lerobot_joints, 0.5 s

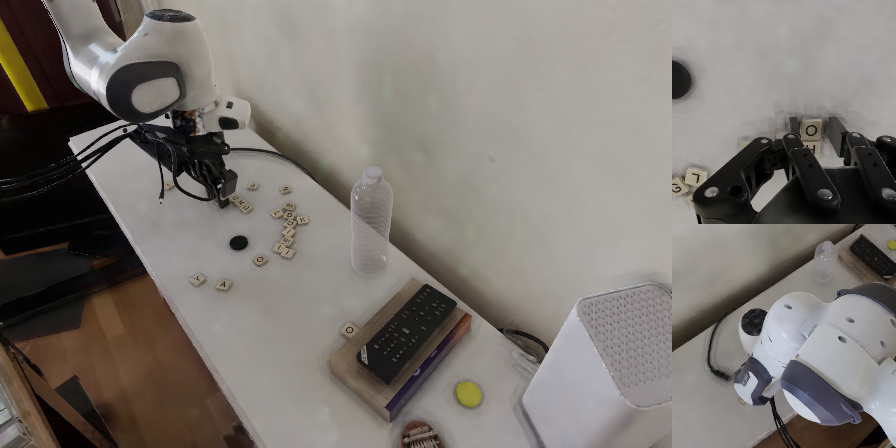R joints 6 43 -1 -131 7 173 -1, 480 37 13, -1 1 -100, -1 100 1, 33. Camera 177 -588 575, 51 50 -70, 69 -73 -3
{"j1.pos": 6.0, "j2.pos": 42.6, "j3.pos": -0.9, "j4.pos": -130.8, "j5.pos": 6.9, "j6.pos": 173.3, "j7.pos": -1.4, "grip.pos": 37}

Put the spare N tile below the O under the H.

{"j1.pos": 6.8, "j2.pos": 37.6, "j3.pos": -2.2, "j4.pos": -132.2, "j5.pos": 7.9, "j6.pos": 169.6, "j7.pos": 0.5, "grip.pos": 37}
